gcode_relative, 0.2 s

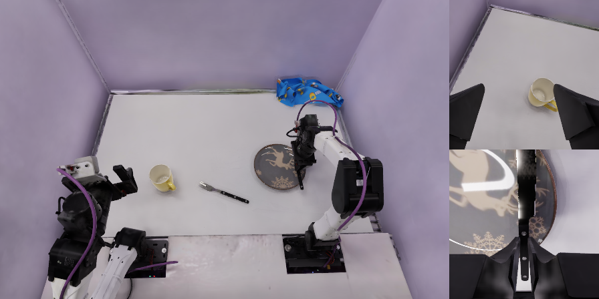R 301 -297 51, 20 -1 -98, -2 -100 1, 13. L 164 326 292, 97 13 -21, 16 -98 13, 91. Camera -152 15 936, 52 -2 -85, -2 -100 1

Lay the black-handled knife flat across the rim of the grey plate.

T1 G91 G1 X0.0 Y1.8 Z-0.8 A-0.2 B-0.1 C0.2 S0.0
